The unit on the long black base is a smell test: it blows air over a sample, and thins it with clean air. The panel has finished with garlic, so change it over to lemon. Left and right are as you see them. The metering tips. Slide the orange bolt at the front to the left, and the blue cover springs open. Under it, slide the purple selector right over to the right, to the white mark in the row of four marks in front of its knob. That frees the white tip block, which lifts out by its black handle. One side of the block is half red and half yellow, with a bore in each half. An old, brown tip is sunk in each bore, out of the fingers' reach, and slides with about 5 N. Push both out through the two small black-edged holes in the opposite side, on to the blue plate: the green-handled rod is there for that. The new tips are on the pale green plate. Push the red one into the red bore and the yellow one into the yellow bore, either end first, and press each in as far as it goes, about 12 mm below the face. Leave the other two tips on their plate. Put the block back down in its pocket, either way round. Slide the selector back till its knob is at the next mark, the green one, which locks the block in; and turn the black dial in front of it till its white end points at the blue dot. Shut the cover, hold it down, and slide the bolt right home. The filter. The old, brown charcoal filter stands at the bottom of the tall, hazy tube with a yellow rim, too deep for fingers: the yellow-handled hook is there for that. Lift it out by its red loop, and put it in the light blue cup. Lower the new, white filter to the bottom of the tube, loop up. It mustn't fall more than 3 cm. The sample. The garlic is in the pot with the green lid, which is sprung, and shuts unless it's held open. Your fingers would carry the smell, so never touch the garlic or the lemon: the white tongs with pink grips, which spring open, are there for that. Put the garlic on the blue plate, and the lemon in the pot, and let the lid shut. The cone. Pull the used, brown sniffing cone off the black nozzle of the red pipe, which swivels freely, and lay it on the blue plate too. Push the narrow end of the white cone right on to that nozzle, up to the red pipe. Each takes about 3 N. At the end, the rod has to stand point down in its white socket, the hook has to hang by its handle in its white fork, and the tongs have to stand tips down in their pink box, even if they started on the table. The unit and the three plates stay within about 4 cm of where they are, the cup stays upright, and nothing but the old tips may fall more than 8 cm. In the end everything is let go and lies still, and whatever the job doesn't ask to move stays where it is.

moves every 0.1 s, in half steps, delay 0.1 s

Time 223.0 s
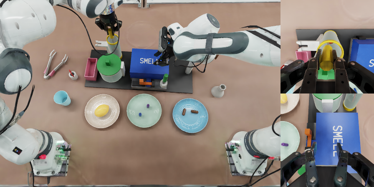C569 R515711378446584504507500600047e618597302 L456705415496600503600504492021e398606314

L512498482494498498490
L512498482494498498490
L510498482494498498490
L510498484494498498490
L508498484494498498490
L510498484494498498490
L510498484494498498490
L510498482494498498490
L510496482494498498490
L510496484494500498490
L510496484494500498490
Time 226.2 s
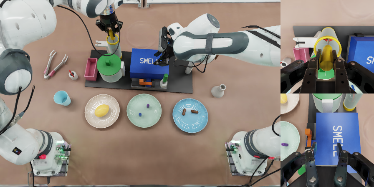C569 R515711378446584504507500600046e618597302 L457704413498600500600502493022e398605313

L502450500
L502440502
L504428508
L504422514
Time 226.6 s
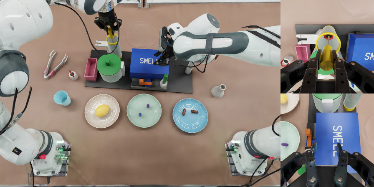C569 R515711378446584504507500600046e618597302 L457697411498600499600502493022e397604312

L506418518
L508414520
L506412520
L506412518
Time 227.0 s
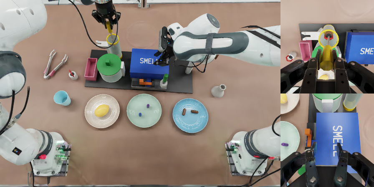C569 R515711378446584504507500600046e618597302 L457685412498600499600502493022e396603310

L506412518
L506412516
L506412516
L506412516
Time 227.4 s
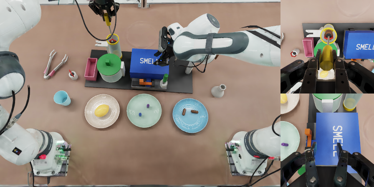C569 R515711378446584504507500600046e618597302 L456670412498600499600502493022e395603310

L506412518
L508412518
L506412518
L506414520502502500490
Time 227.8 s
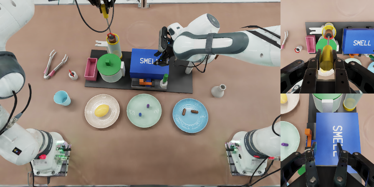C569 R515711378446584504507500600046e618597302 L456657410498600499600502492022e395603310

L488436508502516500490
L470458494502530500490
L450482480502542502490
L432490465502546502490
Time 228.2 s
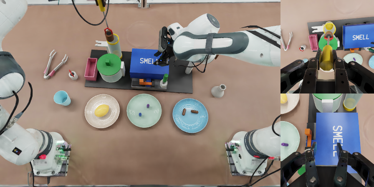C569 R515711378446584504507500600046e618597302 L454648409498600500598502479022e394601308

L420494451502548502490
L416496443502550500490
L417498441504550500490
L419500441506552500490
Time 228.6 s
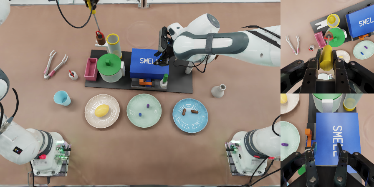C569 R515711378446584504507500600046e618597302 L441646400498600498587501450022e386596298

L422502443506550500490
L422502443508550500490
L424506443508546500490
L422508445508542500490
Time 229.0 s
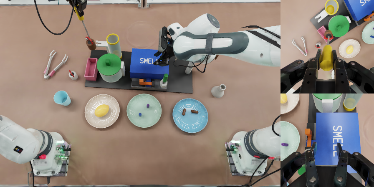C569 R515711378446584504507500600046e618597302 L430645390498600498571500429022e379592286

L424510443508534500490
L427514441508528500490
L431518441508520500490
L433520439508514502490
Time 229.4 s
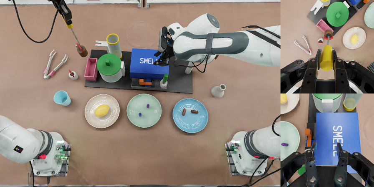C569 R515711378446584504507500600046e618597302 L422645381499600497560498420022e372590276

L435524437510506502490
L437524439510502502490
L435526439510500504490
L433524439510500504490
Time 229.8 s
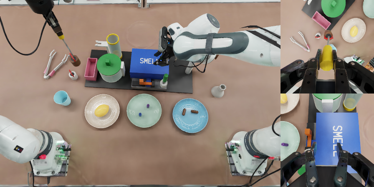C569 R515711378446584504507500600046e618597302 L413649367500600496557496418022e365591262

L433524441512498504490
L431524441512498506490
L428522443512498506490
L426522443512498508490
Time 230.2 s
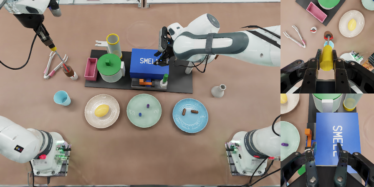C569 R515711378446584504507500600046e618597302 L406652357501600495557495418022e359594252

L424522443512498508490
L425520441512498508490
L425524441510498508490
L427528441510498508490
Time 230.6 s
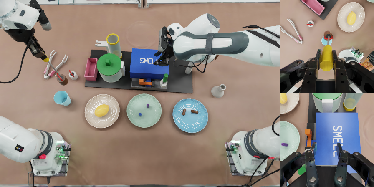C569 R515711378446584504507500600046e618597302 L397656346502600495556495418022e353600240

L430538449510498510490
L436546457510498510490
L444554470510496510490
L452558482512496510490
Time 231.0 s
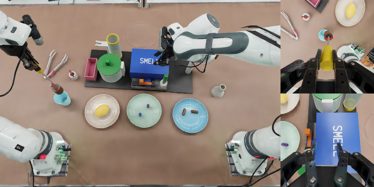C569 R515711378446584504507500600046e618597302 L392663338502600494556494417022e350605232

L462542500512496510490
L468538512514496510490
L472532518514496510490
L474530522514496510490
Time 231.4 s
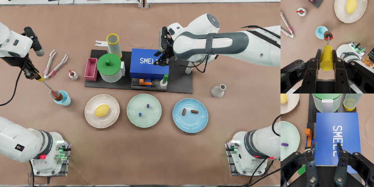C569 R515711378446584504507500600046e618597302 L390671334502600494556494417022e348608227

L474522522514496508490
L474516524514496508490
L474512524514496508490
L474510524514496508490
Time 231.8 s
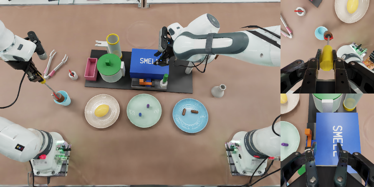C569 R515711378446584504507500600046e618597302 L390675334502600493556494417022e348609227

L474510524514496510490
L474510524514496510490
L474508524514496510490
L474504524514496508490
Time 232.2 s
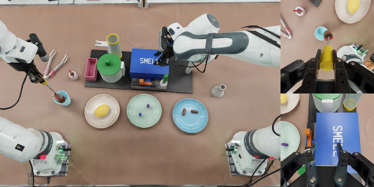C569 R515711378446584504507500600046e618597302 L390678334502600493556494417022e348609227

L474498526514496508490
L474494526514496508490
L474490526514496508490
L474490526514496510490
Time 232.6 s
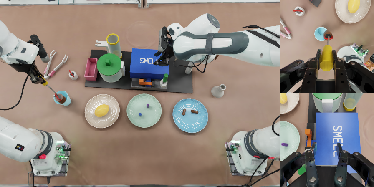C569 R515711378446584504507500600046e618597302 L390678334502600494556494417022e348609226

L474490526514496510490
L474490524514496510490
L474490524514496510490
L474490524514496510490
L474490524514496510490
L474490524514496510490
L480492520512496508490
L488494512508498504490
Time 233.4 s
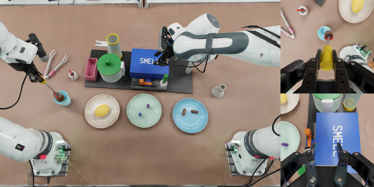C569 R515711378446584504507500600046e618597302 L387677336499600498557499418022e348610225

L494498506
hold
hold
hold
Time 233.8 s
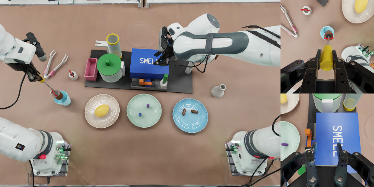C569 R515711378446584504507500600046e618597302 L387677337499600499557500418022e349610224

hold
hold
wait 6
L500518502
L498534502502500502490
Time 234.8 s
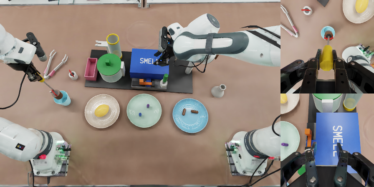C569 R515711378446584504507500600046e618597302 L387678337498600500557501418022e349610224

L496554500
L498566498
L498570498
L498568498
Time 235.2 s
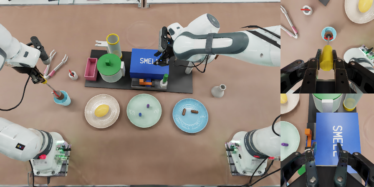C569 R515711378446584504507500600046e618597302 L387686338497600501557502418022e349610224

L498566498
L498566498
L498560498
L500554500
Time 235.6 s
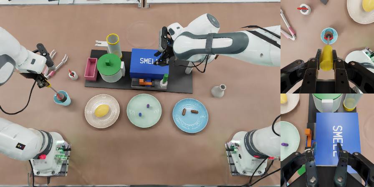C569 R515711378446584504507500600046e618597302 L386697337497600502556503417022e350610224

L500544500
L500538502
L498534504
L498534504
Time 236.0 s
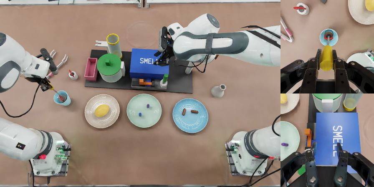C569 R515711378446584504507500600046e618597302 L387702337497600503556504417022e350610224

L498534504496496500490
L498532504494496500490
L498528504494496500490
L498520504494496500490
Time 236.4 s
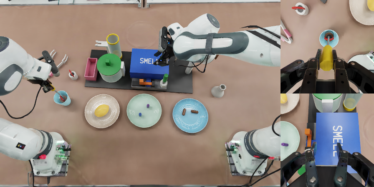C569 R515711378446584504507500600046e618597302 L387705337497600503556504417022e350610224

L498514504494496500490
L498510504494482500490
L498508506496468500490
L500508506496454500490
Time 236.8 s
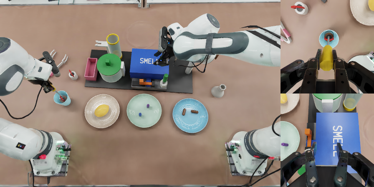C569 R515711378446584504507500600046e618597302 L386706337497600503562504422022e352609225

L504508506496446500490
L508508504494442500490
L512508502494440498490e530474524
L514508502494440496490e530474526
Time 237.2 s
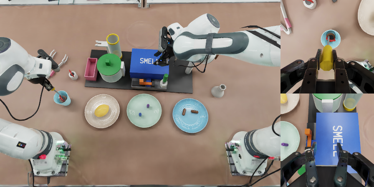C569 R515711378446584504507500600046e618597302 L385706338495600504580506441022e355609224

L516508504494440494490
L516506504494440494490
L516506504494440494490
L516504504494440496490
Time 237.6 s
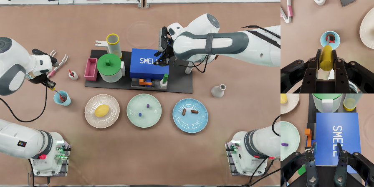C569 R515711378446584504507500600046e618597302 L385707338495600503594506465022e358608224

L516504506494440496490
L518504506494440494490
L518502506494440494490
L518502508494440494490
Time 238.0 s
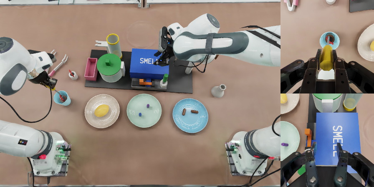C569 R515711378446584504507500600046e618597302 L385707338494600503600506492022e363607224

L520500508494438494490
L520500508494442494490
L520498508494446494490
L520498508494462494490
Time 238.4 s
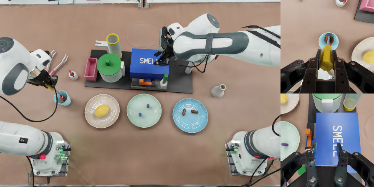C569 R515711378446584504507500600046e618597302 L385707338494600502598506518022e366607223

L522498508494476494490
L522498508492486492490
L522498508492492492490
L522498508492492492490
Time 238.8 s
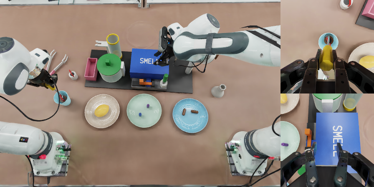C569 R515711378446584504507500600046e618597302 L385708339494600502597506523022e368607224

L522496508492492492490
L522496506492492492490
L522496506492494494490
L522498506492494494490
L522498506492494494490
L522498506492494494490
L522496506492494494490
L522496506494494494490
L520498506494494494490
L518500502494494494490
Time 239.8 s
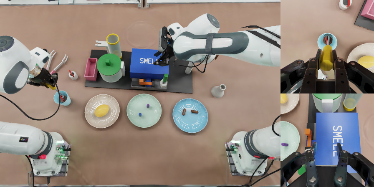C569 R515711378446584504507500600046e618597302 L386707339495600502597505524022e368606224

L516500502494494494490
L514500502494496496490
L514500502494496496490
L514500502494496496490
L514500502494496496490
L514500502494496496490
L514500502494496496490
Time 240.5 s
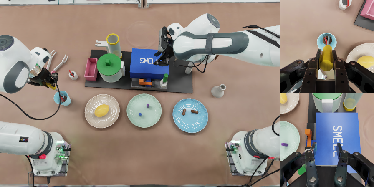C569 R515711378446584504507500600046e618597302 L386707339495600502597504525022e368605225

L512500500494496496490
L508500500
L504500498
L502500496
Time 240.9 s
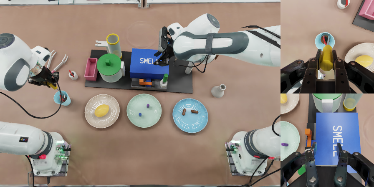C569 R515711378446584504507500600046e618597302 L388707340497600499597503526022e368604227

L502498496
L502498496
L502498496
L500498496
L500472496
L500444496
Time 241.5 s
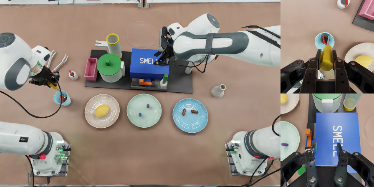C569 R515711378446584504507500600046e618597302 L388707340497600499597503526022e369604228

L504422504500508500490
L506412514500518500490
L508432528502532500490
L510458538500546500490
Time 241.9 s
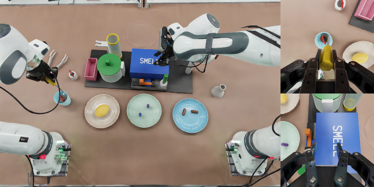C569 R515711378446584504507500600046e618597302 L390696344497600501598503519022e368603230

L510482546498554502490
L510496552496556502490
L509500562496558504490
L511500566498558504490
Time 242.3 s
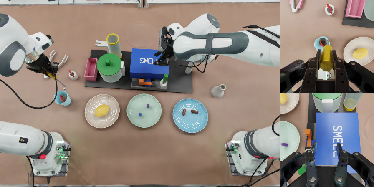C569 R515711378446584504507500600046e618597302 L392694350498600501600502497022e367600235

L511498568498560504490
L511496568500560504490
L509496568500560504490
L509494568502558504490
